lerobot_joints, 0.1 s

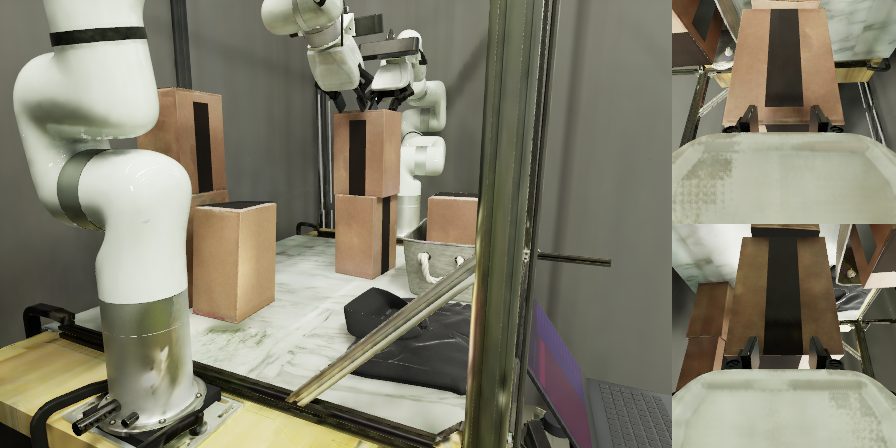R joints 10 -69 -31 -10 60 13, -16 -230 424, 4 67 -74, -100 7 0, 50. L joints 1 -10 -68 -7 36 9, -4 -60 423, -5 -67 -74, 100 -7 0, 51. Camera -413 853 330, 44 -88 -19, -90 -44 0
{"right_j1.pos": 9.7, "right_j2.pos": -69.4, "right_j3.pos": -31.3, "right_j4.pos": -9.5, "right_j5.pos": 59.7, "right_j6.pos": 13.3, "right_grip.pos": 56, "left_j1.pos": 1.5, "left_j2.pos": -9.9, "left_j3.pos": -68.2, "left_j4.pos": -7.0, "left_j5.pos": 35.7, "left_j6.pos": 9.1, "left_grip.pos": 57}

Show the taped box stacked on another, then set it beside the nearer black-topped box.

{"right_j1.pos": 9.2, "right_j2.pos": -70.6, "right_j3.pos": -28.4, "right_j4.pos": -9.3, "right_j5.pos": 57.9, "right_j6.pos": 12.9, "right_grip.pos": 56, "left_j1.pos": 1.3, "left_j2.pos": -9.5, "left_j3.pos": -66.2, "left_j4.pos": -7.3, "left_j5.pos": 33.7, "left_j6.pos": 9.4, "left_grip.pos": 56}
